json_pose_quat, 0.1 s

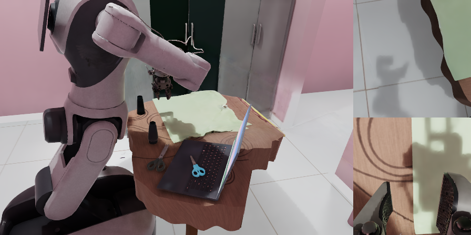R 273 109 143, 6 22 -97, 99 -17 2, 39. L 348 466 231, 75 -31 -58, -38 -92 0, 121. Camera -182 -1026 754, 37 78 -51, 90 -43 0
{"right": {"position": [0.273, 0.109, 0.143], "rotation": [0.064, -0.759, -0.641, -0.093], "gripper": 0.039}, "left": {"position": [0.348, 0.466, 0.231], "rotation": [0.088, 0.872, -0.174, 0.448], "gripper": 0.121}}

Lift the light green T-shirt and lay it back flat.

{"right": {"position": [0.271, 0.117, 0.137], "rotation": [0.061, -0.752, -0.651, -0.084], "gripper": 0.038}, "left": {"position": [0.345, 0.471, 0.229], "rotation": [0.086, 0.873, -0.175, 0.447]}}
